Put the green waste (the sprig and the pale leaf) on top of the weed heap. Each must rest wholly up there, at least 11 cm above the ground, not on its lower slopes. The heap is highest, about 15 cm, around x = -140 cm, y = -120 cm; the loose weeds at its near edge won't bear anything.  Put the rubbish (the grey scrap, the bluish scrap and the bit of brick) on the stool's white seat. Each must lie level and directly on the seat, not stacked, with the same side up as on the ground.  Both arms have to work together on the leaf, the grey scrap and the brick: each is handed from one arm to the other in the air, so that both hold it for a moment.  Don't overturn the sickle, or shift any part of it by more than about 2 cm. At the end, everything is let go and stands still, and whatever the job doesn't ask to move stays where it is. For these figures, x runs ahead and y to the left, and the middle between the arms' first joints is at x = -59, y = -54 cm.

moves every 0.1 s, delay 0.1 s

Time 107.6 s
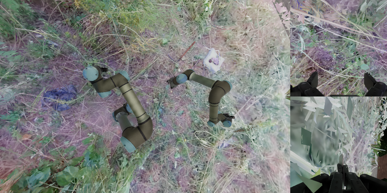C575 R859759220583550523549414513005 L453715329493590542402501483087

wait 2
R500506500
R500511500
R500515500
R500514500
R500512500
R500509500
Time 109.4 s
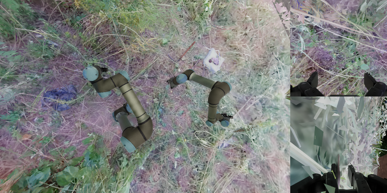C575 R858765220583550523549414513027 L453715329493590542402500483087

R492495498
R493493498
R492493498
R490489498
R491488498
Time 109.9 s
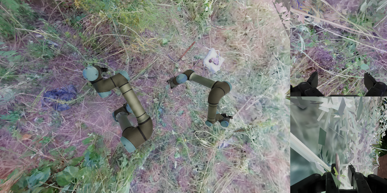C575 R855763219583550523549414513027 L453715329493590542402500483087

R493486498500500500508
R494486498500500500508
R495485499500500500513
R495485498499500499505
R497489499499500499505
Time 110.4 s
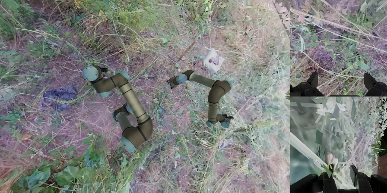C575 R852758219583550523549414512037 L453715329493590542402500483087

R498494499
R500498500
R500498500
R500497500
R500497500
R500498500
hold
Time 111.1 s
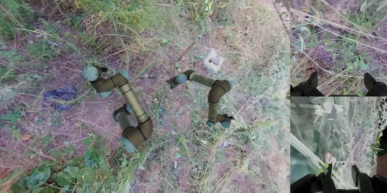C575 R851756218584550523548413513040 L453715329493590542402500483087

hold
R494499495500501501500
R475498480499504502500
R447498460497508503500
R417497443495512504500
R390497434493515506500
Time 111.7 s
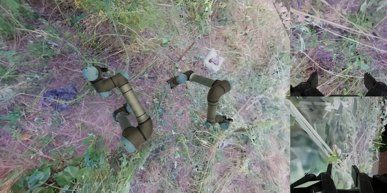C575 R839755209584552516551415512040 L453715329493590542402501483087

R367498433493518508500
R348500440493520509500
R399501466496513506500
R392502476496513507500
R372506484496515509500
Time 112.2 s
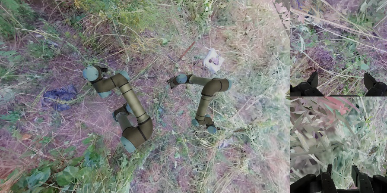C575 R784755184578562490562422505040 L453715329493590542402501483087

R387505487497514508500
R392507500498513508500
R382511512499515509500
R396508511499513508500
R409510521500512507500
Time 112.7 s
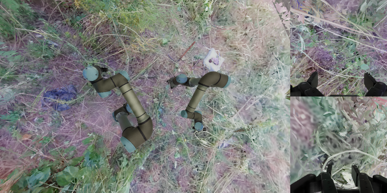C575 R729758182564571470572431492040 L453715329493590542402501483087

R407513531501512508500
R383518545501516510500
R407517546502513509500
R428516543502511506500
R449513535502508505500
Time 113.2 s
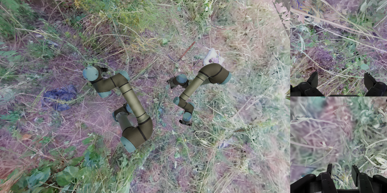C575 R686764198548578460577441476040 L453715329493590542402501483087

R471509522501505503500
R488504509
R497502502
R500501500
R500501500
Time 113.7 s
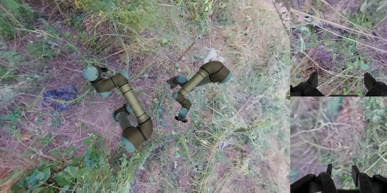C575 R676767206542581458578444471040 L453715329493590542402501483087

hold
R493502501
R475505502501503502500
R448510505503507504500
R420514509505512507500
R396518519506515508500
R379521533508517509500
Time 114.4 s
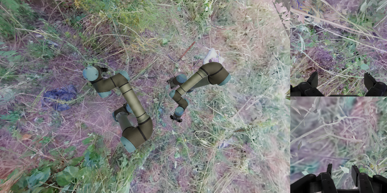C575 R655771208533584458577450461040 L453715329493590542402501483087

R366524550509519509500
R361525569511520509500
R411517550507513505500
R413516563509513505500
R406519585511516504500
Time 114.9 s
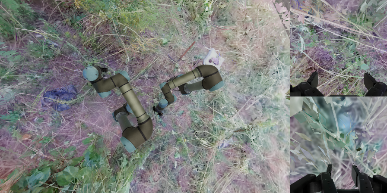C575 R602780231512593464569467436040 L453715329493590542402501483087

R418516576510514504500
R430515584509514502500
R430516602511515502500
R439514591509514502500
R453513590509512500500
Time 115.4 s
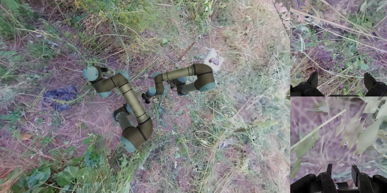C575 R564788273500598479552482416040 L453715329493590542402501483087

R459514602510513499500
R454517636513517498500
R472515620511515498500
R483511601509512498500
R491508576506509498500
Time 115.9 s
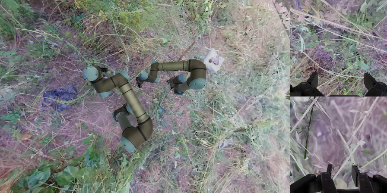C575 R548794322499600495532496405040 L453715329493590542402501483087

R496504547504505498500
R498502520502503499500
R500501505
hold
hold
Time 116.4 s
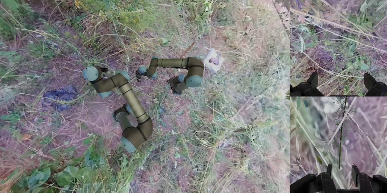C575 R546796338500600501525500403040 L453715329493590542402501483087

hold
R502506501
R504511502
R505514503
R505513503
R504514503
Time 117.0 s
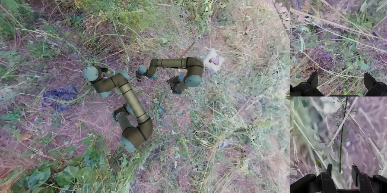C575 R547799339500600501525501403040 L453715329493590542402501483087

R504515502
R502515501
R501514500
R500510500
R500509500
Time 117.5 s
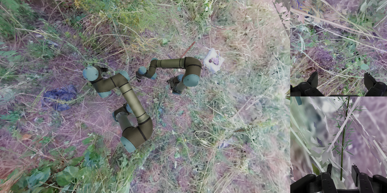C575 R548805339500600501525501403040 L453715329493590542402501483087

R500509500
R501510500
R501509500
R501508500
R500507500
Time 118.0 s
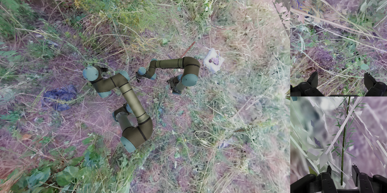C575 R548809339500600501525501403040 L453715329493590542402501483087

R500504500
hold
R500500500500500500461
R500500500500500500461
R500500500500500500463
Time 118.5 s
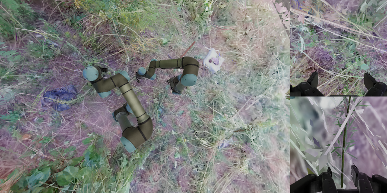C575 R548810339500600501525501403030 L453715329493590542402501483087

R500500500500500500478
R500500500500500500493
hold
hold
hold
